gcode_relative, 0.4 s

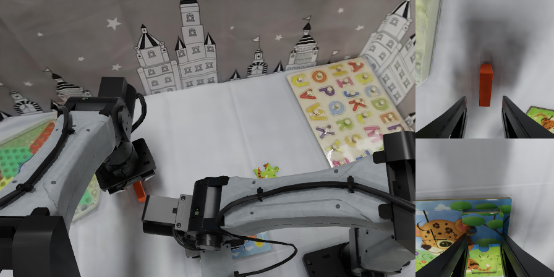R 106 34 25, 1 -1 -100, 5 100 -1, 39. L 253 159 60, -2 1 -100, 20 -98 -1, 41. Camera 7 67 684, 43 -11 -90, -25 -97 0

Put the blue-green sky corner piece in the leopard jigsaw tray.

T1 G91 G1 X-1.3 Y0.5 Z-0.2 A0.0 B0.0 C0.0 S26.1
T2 G91 G1 X0.0 Y0.0 Z0.0 A0.0 B0.0 C0.0 S40.0
